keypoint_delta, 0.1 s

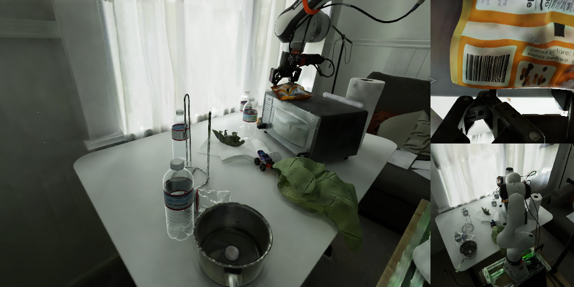R 307 206 966, -4 98 20, -95 2 -31, 71. Camera 419, 1 45 89, 100 -3 0

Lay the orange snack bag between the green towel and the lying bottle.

R504497461477502517488498472
